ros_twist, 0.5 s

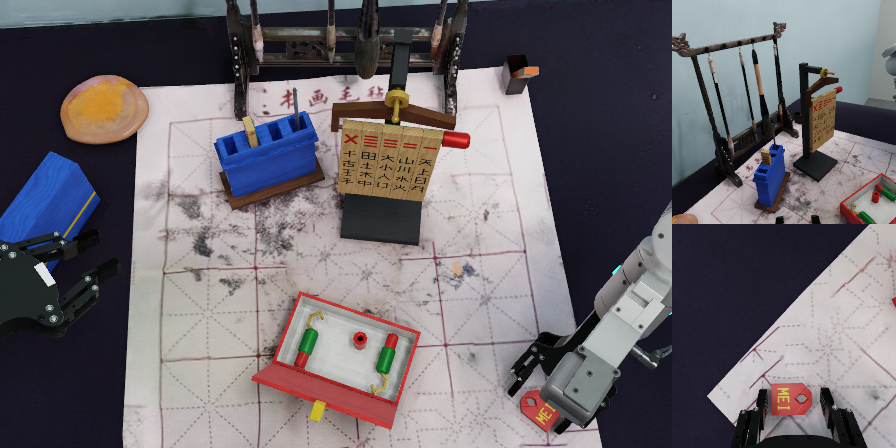R 307 -169 20, -35 36 -86, 70 71 1, 50. L 423 244 197, 56 -78 -26, -81 -58 0, 26. Camera 164 52 808, 41 -3 -91, -6 -100 0

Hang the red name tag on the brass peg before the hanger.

right_twist: {linear: {x: -0.003, y: 0.002, z: -0.007}, angular: {x: -0.01, y: 0.00, z: 0.01}}
right_gripper: {position: 0.010}
left_twist: {linear: {x: 0.000, y: 0.000, z: 0.000}, angular: {x: 0.00, y: 0.00, z: 0.00}}
left_gripper: {position: 0.026}
